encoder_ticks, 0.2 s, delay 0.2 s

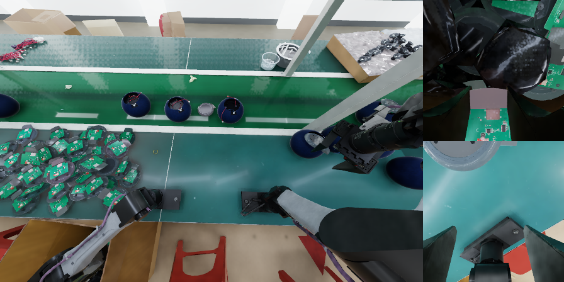R joints -45 75 70 -74 0 0, 150 -383 758, 14 -14 -98, -71 -71 0, 76. L joints 134 189 106 17 1 0, -303 542 197, -28 29 -92, 72 69 1, 38. Camera 35 1 1145, 39 1 -92, 3 -100 0
1531,2903,2842,1211,2049,2044,76,3577,4198,3252,2241,2055,2050,38

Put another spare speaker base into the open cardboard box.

1531,2903,2842,1211,2049,2044,76,3580,4203,3247,2251,2050,2049,0
